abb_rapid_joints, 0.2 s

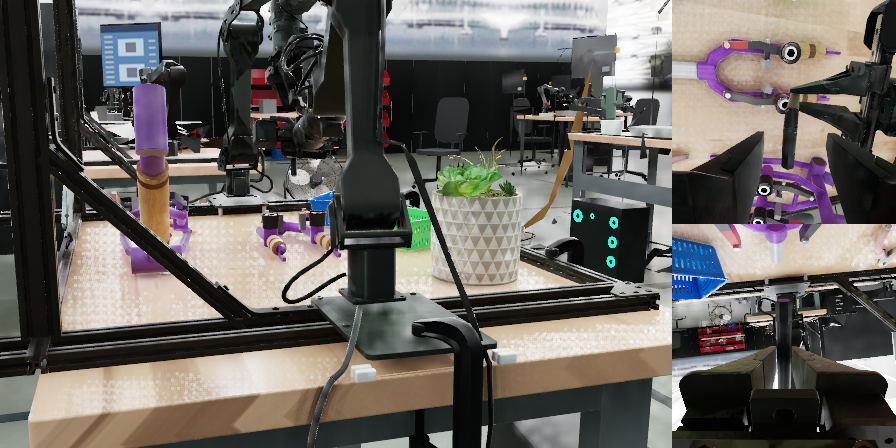R joints -8 101 59 20 -11 2, 36 46 170, -7 91 -41, -99 -4 10, 10. L joints 10 96 104 -78 5 -86, 40 93 268, -4 -33 -94, 9 -94 33, 35. Camera -283 -1223 269, 30 94 -17, 95 -30 0
T_ROB_R: MoveAbsJ [-7.9,100.8,58.6,19.9,-11.4,2.4], vmax, fine, tool0;
T_ROB_R: g_MoveTo 10.3;
T_ROB_L: MoveAbsJ [9.9,96.3,103.5,-78.0,4.7,-85.9], vmax, fine, tool0;
T_ROB_L: g_MoveTo 35.1;

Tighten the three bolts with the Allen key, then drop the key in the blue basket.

T_ROB_R: MoveAbsJ [-8.3,101.6,59.1,23.0,-12.1,-0.8], vmax, fine, tool0;
T_ROB_R: g_MoveTo 0.0;
T_ROB_L: g_MoveTo 35.3;
